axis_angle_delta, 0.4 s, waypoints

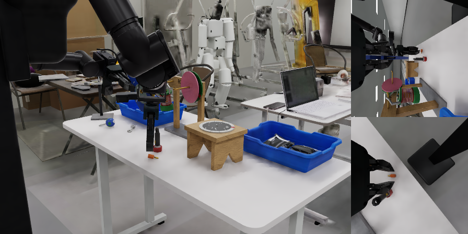R 303 -84 49, -5 4 -100, 63 77 0, 38. L 365 89 235, 1 -95 -31, 100 1 0, 12. Camera -436 -1059 540, 64 71 -30, 75 -67 -1

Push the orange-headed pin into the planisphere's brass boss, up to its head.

right position: -0.5 0.1 -2.7; rotation: -0.28 0.53 0.80 0.5; gripper: 3.8
left position: 0.0 0.0 0.0; gripper: 0.0
